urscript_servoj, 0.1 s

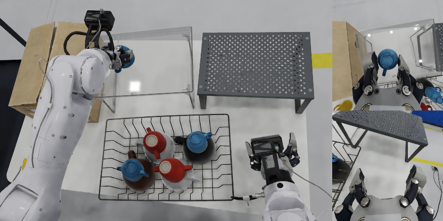R joints -100 -66 92 -104 -77 0 -1, 374 -337 118, 92 7 -37, 14 -98 15, 107. L joints 36 -96 -71 -81 93 12 -67, 593 69 236, 69 -8 -72, -11 -99 0, 52. Camera 155 -209 887, 36 19 -91, 6 -98 -18
servoj([-1.7409, -1.1453, 1.6049, -1.8071, -1.3364, 0.0036, -0.0093]) # right
rq_move(0) # right
servoj([0.6300, -1.6814, -1.2344, -1.4197, 1.6175, 0.2139, -1.1670]) # left
rq_move(131) # left

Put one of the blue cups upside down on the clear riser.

servoj([0.4643, -1.7052, -1.3201, -1.1399, 1.6354, 0.3230, -1.0949]) # left
rq_move(184) # left
